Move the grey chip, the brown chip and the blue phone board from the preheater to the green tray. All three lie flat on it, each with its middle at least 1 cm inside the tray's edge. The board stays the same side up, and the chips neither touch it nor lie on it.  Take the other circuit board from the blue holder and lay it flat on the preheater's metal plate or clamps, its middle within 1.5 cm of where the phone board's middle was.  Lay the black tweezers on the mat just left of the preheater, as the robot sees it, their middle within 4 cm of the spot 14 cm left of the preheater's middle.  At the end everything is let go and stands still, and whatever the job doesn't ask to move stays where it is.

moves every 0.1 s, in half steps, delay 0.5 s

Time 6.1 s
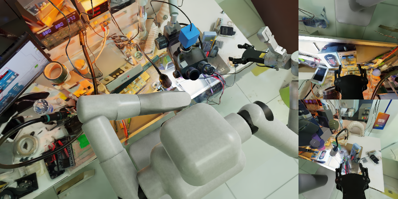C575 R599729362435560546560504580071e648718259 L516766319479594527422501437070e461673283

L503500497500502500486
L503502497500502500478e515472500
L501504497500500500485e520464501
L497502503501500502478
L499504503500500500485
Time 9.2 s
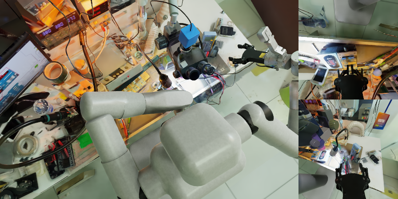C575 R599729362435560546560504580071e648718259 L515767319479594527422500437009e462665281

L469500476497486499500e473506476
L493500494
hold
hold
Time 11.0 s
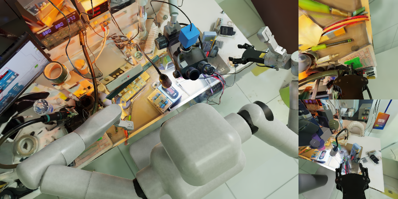C575 R599729362435560546560504580071e648718259 L436776279457590489507491401009e424672238

L503506503
L503508503
L503504503e507488519
L501504502e509484518
L495502504
L498502501501500502506
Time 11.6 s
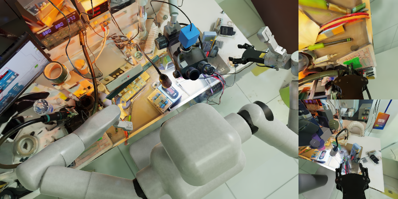C575 R599729362435560546560504580071e648718259 L435777278457590488508491401009e424672237

L500500500500500500506
L502496499498500501508
L500490500498500501505
L500484500
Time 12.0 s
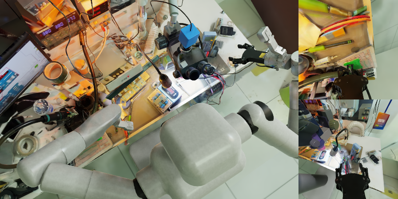C575 R599729362435560546560504580071e648718259 L436778279457590489507491401009e425671239

L500480500
L500488500
L500496500e503488503
Le504490505
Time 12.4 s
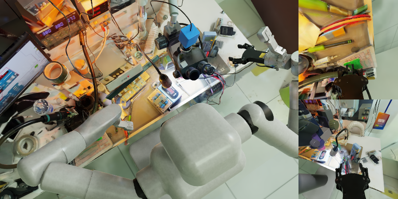C575 R599729362435560546560504580071e648718259 L436777279457589488508491401016e425671240

hold
hold
hold
L512496515502506499500e504498509
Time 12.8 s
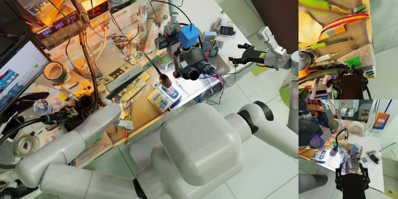C575 R599729362435560546560504580071e648718259 L435775279457589488508491401018e425669239

L546486551503522497500e515494537
L594474592504544494500e531490574
L643466613505560491500e550488601
L685464610505568490500e567492611
L708466586502572488500e577498609
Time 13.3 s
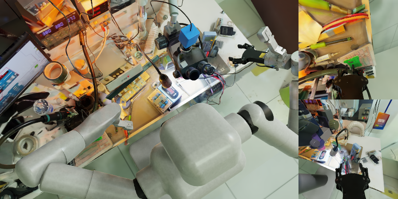C575 R599729362435560546560504580071e648718259 L436775279457589488507491401018e426668241

L704470555502568488500e580502595
L670476528500554489500e569502572
L611486508499534492500e547504544
L546496501499514496500e520502518
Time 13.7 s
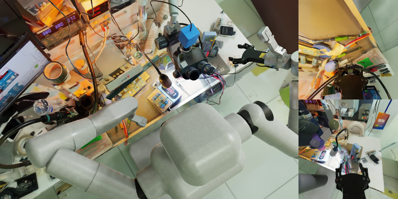C575 R599729362435560546560504580071e648718259 L458769297460591505474494404018e433666254

L511500500
hold
hold
hold
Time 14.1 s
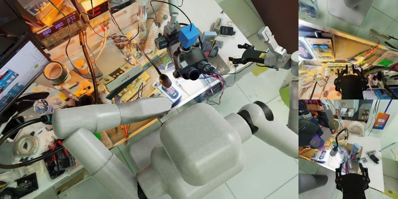C575 R599729362435560546560504580071e648718259 L496763308473594521434498424018e447666272

L526504516500504500500e523506519
L584514544503518501500e568518553
L639522557504528499500e604532573
L628518542503524497500e593530556
L565510517501510497500e546516525
L515504505
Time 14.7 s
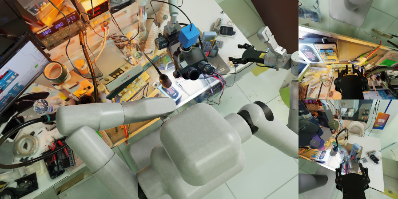C575 R599729362435560546560504580071e648718259 L499763309474594521433498426018e453667276

hold
hold
hold
L500506500
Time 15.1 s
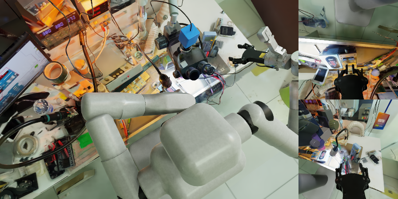C575 R599729362435560546560504580071e648718259 L520766317478594527423500437018e465670284

L499510498
L499510498e513482501
L500508500e518478502
L495504504
L497504503
L498504501
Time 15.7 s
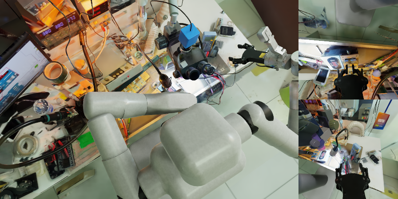C575 R599729362435560546560504580071e648718259 L520767317479594526423500436018e466671285

L500504500
L500504500500500500495e511488500
L501504502500500500495e511486500
L498504501501500502491
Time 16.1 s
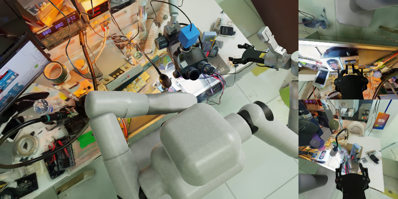C575 R599729362435560546560504580071e648718259 L520769317479594526423500437018e468669285

L497504499501500502493
L497504497
L497502497
L497498497
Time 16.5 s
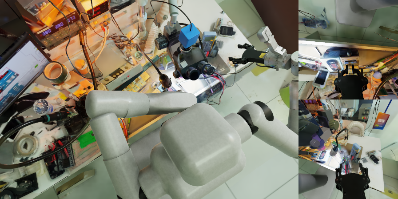C575 R599729362435560546560504580071e648718259 L520769317479594527423501436015e469668285

L497492497498500501504
L497488499
L499484503
L498488501
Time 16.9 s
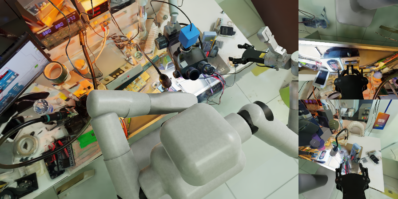C575 R599729362435560546560504580071e648718259 L521770318479594527423501436010e470667285

L498494501
hold
hold
L492498501e495500498
L470498505503494501500e479500491
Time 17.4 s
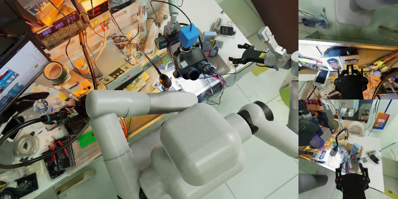C575 R599729362435560546560504580071e648718259 L520768317478594526423500436010e469666285

L441498508503486501500e459502484
L412498507503480501500e438504473
L389498503503474501500e422506460
L370502493503468501500e410510447
L359506480503466501500e403514435
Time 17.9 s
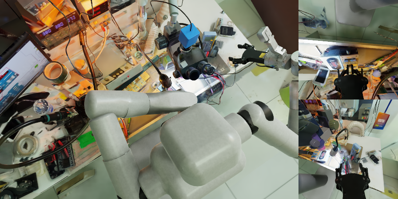C575 R599729362435560546560504580071e648718259 L519767318478594527423500436010e467666284

L352510462503462501500e402518420
L353514444500460500500e405522406
L359518426497460499500e411526395
L369522414497460499500e423526386
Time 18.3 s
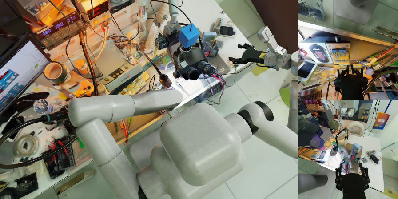C575 R599729362435560546560504580071e648718259 L497767319473593525436502423010e452667275

L386524401499460498500e436528381
L403524396499460496500e449528380
L422524395496464495500e463528385
L438522402497468497500e475526394
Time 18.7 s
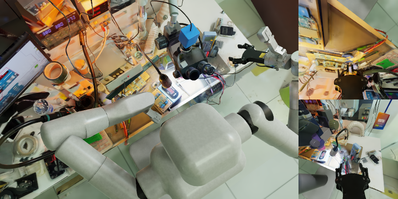C575 R599729362435560546560504580071e648718259 L467769309466592518459502409010e434671258

L456520410497472497500e485524407
L470518424497476497500e493518423
L482512443499482496500e496512441
L491508465499490498500e499508464
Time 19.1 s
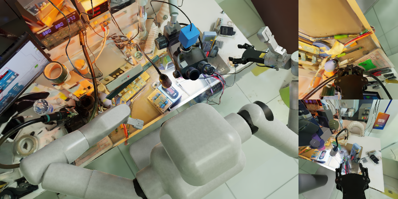C575 R599729362435560546560504580071e648718259 L448773292464593509482502402010e424676238

L497502486e500504485
hold
hold
hold
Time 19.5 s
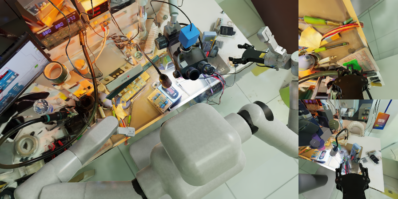C575 R599729362435560546560504580071e648718259 L439776275465594500500500400010e421680221

hold
L500504500
L497510499
L498508501
